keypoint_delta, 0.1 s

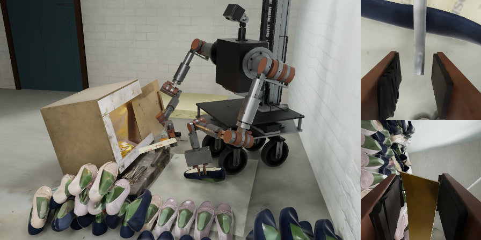R -40 733 1682, 17 -5 -98, -18 -98 2, 27. L 128 918 1629, 25 97 -6, 96 -25 -8, 26. Camera 1012, 0 34 94, 100 0 0

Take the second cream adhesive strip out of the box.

R501501501498497501500506501 L501501511496501489505499489
